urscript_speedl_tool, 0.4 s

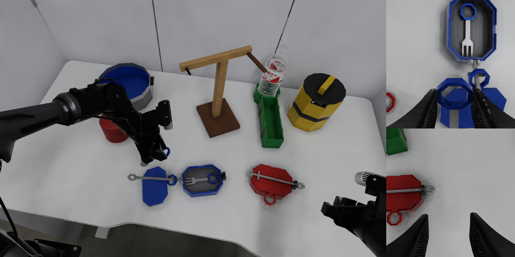R 320 511 134, 20 79 59, 95 0 -32, 36. L -84 588 298, 42 90 -11, 15 -19 -97, 31. Camera 716, 0 85 53, 100 0 0

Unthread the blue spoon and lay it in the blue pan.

speedl(in_tool([0.000, 0.000, 0.000, 0.00, 0.00, 0.00]), a=5) # right
rq_move(162) # right
speedl(in_tool([0.136, 0.042, 0.097, 0.16, -0.18, 0.13]), a=5) # left
rq_move(190) # left
